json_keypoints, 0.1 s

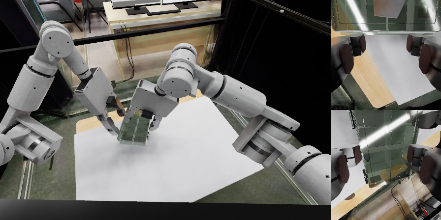R 495 126 87, 15 39 -91, 13 90 41, 101. L 503 224 67, -3 -23 -97, -99 11 1, 101. Base. Head 0 50. Camera 60 -1 717, 64 0 -77, 1 -100 1
{"right": {"points": [477.4, 78.4, 195.8, 487.4, 71.0, 62.0, 502.8, 180.2, 111.8]}, "left": {"points": [507.4, 251.1, 183.9, 443.2, 230.4, 67.5, 563.8, 217.1, 66.6]}, "base": [0.0, 0.0, 0.000], "head": [0.000, 0.872]}

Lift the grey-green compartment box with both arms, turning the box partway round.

{"right": {"points": [479.9, 66.6, 195.4, 490.4, 59.5, 61.6, 499.4, 169.5, 111.2]}, "left": {"points": [499.4, 240.4, 183.8, 436.6, 216.2, 67.4, 557.8, 210.1, 66.5]}, "base": [-0.1, 0.0, 0.001], "head": [0.000, 0.870]}
